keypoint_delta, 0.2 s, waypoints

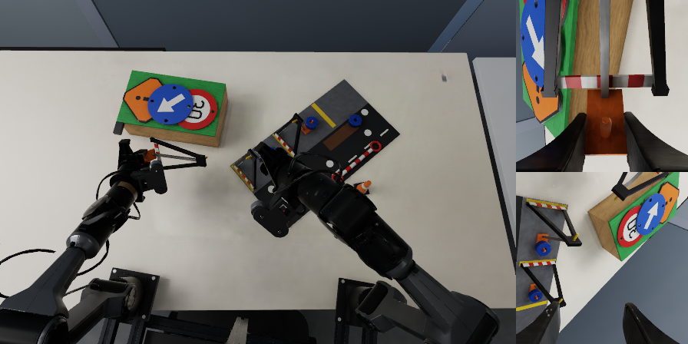R 41 637 211, -33 79 52, -67 -58 46, 47. L -280 835 298, 10 67 73, 6 73 -68, 28. Camera 970, 1 95 30, 100 -1 0

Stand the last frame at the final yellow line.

R498513467502489521498495501 L519502505526473520533513481
